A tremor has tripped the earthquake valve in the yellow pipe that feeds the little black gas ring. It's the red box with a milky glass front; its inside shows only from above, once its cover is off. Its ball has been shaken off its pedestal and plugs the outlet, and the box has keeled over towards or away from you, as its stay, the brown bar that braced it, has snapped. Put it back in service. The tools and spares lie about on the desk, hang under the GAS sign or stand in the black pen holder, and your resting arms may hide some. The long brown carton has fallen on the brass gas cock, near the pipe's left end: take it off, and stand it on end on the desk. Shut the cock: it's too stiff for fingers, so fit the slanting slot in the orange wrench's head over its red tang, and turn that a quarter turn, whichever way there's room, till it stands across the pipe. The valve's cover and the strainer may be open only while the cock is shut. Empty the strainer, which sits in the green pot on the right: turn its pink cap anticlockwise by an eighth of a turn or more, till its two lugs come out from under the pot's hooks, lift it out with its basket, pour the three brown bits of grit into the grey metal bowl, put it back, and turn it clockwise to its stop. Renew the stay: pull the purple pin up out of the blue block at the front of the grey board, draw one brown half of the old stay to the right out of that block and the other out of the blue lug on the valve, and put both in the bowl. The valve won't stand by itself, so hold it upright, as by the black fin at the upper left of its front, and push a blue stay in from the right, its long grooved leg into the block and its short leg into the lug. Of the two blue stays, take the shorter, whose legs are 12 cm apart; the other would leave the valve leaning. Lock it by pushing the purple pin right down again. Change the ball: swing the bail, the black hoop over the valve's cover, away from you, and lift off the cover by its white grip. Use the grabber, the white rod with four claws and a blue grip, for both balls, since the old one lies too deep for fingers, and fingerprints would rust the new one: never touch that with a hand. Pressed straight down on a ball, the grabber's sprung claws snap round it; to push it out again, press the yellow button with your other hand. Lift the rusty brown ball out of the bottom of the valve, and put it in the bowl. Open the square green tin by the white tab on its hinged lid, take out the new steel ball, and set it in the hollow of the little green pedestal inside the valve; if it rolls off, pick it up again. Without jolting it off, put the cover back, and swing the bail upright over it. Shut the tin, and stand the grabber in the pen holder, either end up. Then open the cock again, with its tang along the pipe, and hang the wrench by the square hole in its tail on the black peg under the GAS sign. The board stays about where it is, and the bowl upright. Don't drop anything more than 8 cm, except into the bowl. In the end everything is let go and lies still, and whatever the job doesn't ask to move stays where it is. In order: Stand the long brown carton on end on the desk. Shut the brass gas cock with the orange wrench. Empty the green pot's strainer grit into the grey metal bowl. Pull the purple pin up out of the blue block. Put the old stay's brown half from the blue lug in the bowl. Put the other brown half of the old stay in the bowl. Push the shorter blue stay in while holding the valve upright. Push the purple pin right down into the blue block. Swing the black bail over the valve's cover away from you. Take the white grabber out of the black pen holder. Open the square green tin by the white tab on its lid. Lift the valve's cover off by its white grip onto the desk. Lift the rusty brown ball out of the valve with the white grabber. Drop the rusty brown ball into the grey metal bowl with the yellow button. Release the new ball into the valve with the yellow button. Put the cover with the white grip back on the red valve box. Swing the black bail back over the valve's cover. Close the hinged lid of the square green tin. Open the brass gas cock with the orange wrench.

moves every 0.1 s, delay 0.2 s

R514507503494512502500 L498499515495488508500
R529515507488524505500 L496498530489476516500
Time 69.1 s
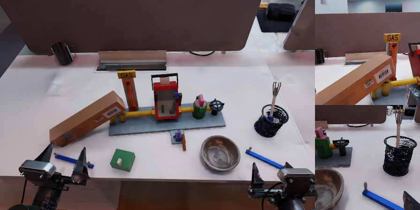C551 R576648312500511599600501500088 L431629319517482597599500483087

R538518509484532506460 L498499538486472524500
R537517511484533506460 L502502539484474528500
R538520514485530506460 L507511538481480530500
R540522516487527505474 L507515536480482532500
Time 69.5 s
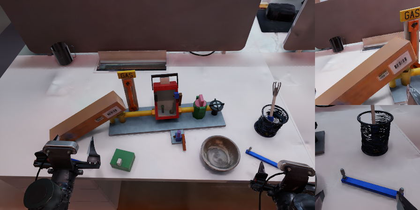C551 R586658314529536589595502468054 L434634333492506599596528506087

R534521512493516503487 L507518534481485533500
R528518508498506501500 L507522532481486534500
R515508505 L507526532481487535500
R503500504 L507527532482488535500
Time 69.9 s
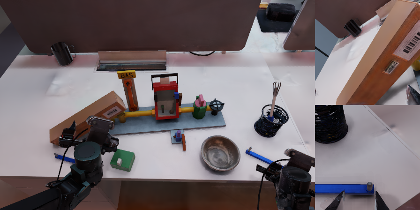C551 R600669317547551572584500446029 L438643347466522592572569510087

R500496503 L505523525486491528500
R500498501 L504517518490494520500
L502506509496497510500
L500499503500498504500
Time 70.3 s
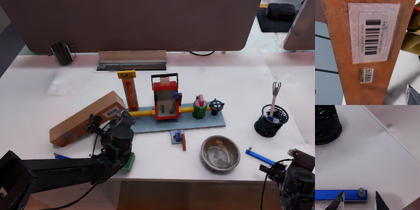C551 R600669318546550573585500447029 L441653356450523583542591501087

L499496501
L500497501
L500497500
L500497500
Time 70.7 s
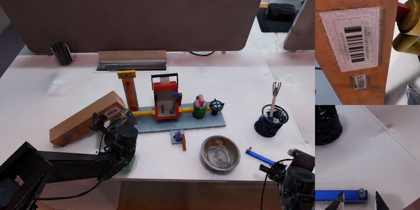C551 R600669318546550574585500447029 L442655358447521582536593499087

L500497500
L500498500
hold
hold
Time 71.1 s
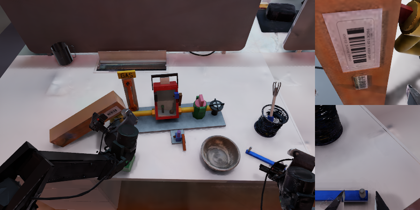C551 R600669318546550574585500447029 L442654358446521582536593500087

R502503503501500500500 L492499511502500501500
R503506506502500499500 L485500522504500501500
R503510507 L483503524504500501500
R504512507 L487504519
R503512505500500501500 L494503511501501501464
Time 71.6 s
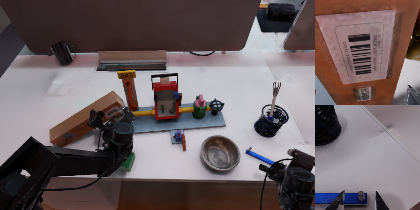C551 R601671319547549574585500447029 L438654363445518581536593504087

R502510503 L499501505500501501464
R500506501499499501471 L501501502500501500478
R499502501500499501471 L500500501500501500486
R499501500500499500486 L500500501500501500488
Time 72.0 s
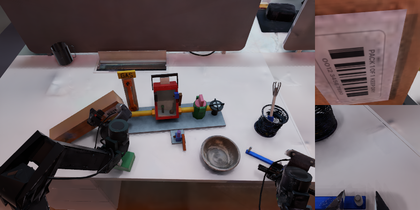C551 R603675320547550573584500446015 L435655366445516582534594505065

R499501500500500500493 L501500502500501500488
R499501500500500501493 L501500501500501499488
R500501500499500501493
L496490498
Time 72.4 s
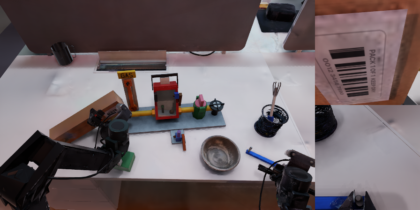C551 R602675321547549573584499446008 L435655366445516582534594505064

L491481495
R498494491496500500493 L477468500505495491490
R497486482493500501493 L463459506512490483490
R496472468493499501493 L452459514518486476490
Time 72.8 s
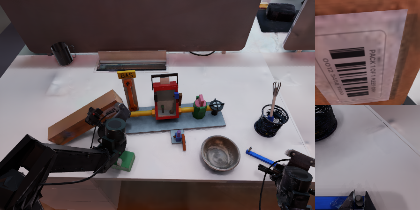C551 R602675320546550573585499447008 L434652366447518583537593503064

R496463457493499501493 L449461518521484473490
R499471463479498502493 L448466520522484472490
R502482473464496504493 L447467520524483472490
R505493485459495507493 L445470521527482472490
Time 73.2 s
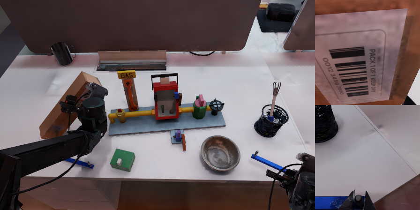C551 R601660308545558568585495447008 L414638374438521576562572530064

R507501492460495509493 L443474522528481471490
R509509499461494512493 L442481523529480472490
R510511503461495514493 L442483523530479473490
R512517509462495518493 L453486518526483479490
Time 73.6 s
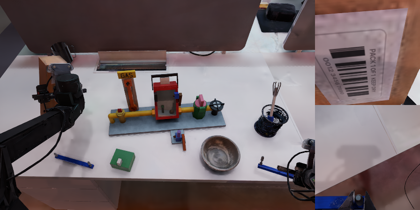C551 R604658306535587536588482457008 L395630383430524568571539559064

R513521511463496521493 L463488513521487485490
R517528519465498523493 L480489506513492493490
R519532525466499525493 L494489502508496498490
R514531520476500519493 L499488500505498500490
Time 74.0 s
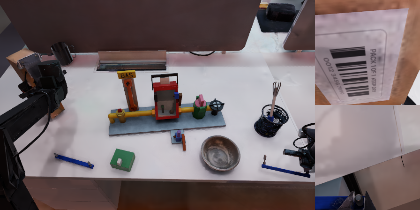C551 R613667315507599486594489469008 L378629391424527559562503578064

R506526509485500512493 L499487500505498500490
R499512501493500506493 L498487500504498500490
R497507498497500504493 L498487499504498501490
R497502496498500502493 L499490499504498501490
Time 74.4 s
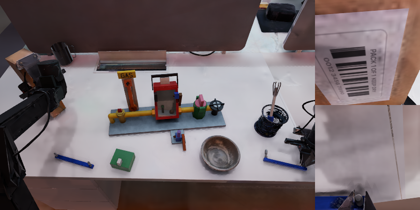C551 R619679322492594467596498471008 L378629391424528559562502578064

R497502496 L498493498503498501490
R497502496498500502521 L498494498
R497502496498500502521 L499496499
R497501496498500502515 L500497499
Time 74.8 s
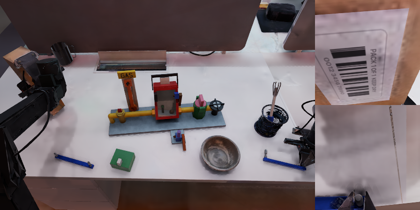C551 R619679322491594467596498471013 L378627391423525559561501579064

R495501497498500503500 L500498499
R495501497
R496501498
R498500499
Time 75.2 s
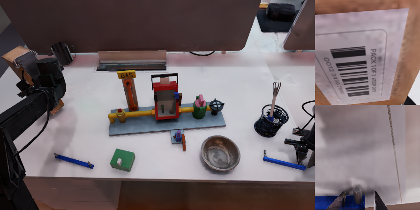C551 R619679322490593466596499471027 L378626391423525559561500579064

R499487500502500500500
R499474502505500499500
R502464505519500495500
R505459508532500490500
